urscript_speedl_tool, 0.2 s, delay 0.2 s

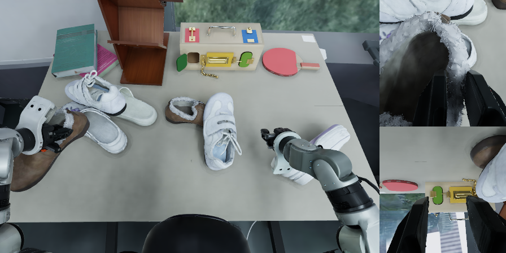R 232 547 276, -6 71 70, -100 0 -9, 36. L -314 487 248, 23 77 59, 91 4 -41, 14. Camera 688, 0 88 47, 100 0 0

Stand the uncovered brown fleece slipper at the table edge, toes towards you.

speedl(in_tool([0.000, 0.000, 0.000, 0.00, 0.00, 0.00]), a=5) # right
rq_move(141) # right
speedl(in_tool([-0.040, -0.074, 0.033, 0.23, -0.02, -0.29]), a=5) # left
rq_move(255) # left
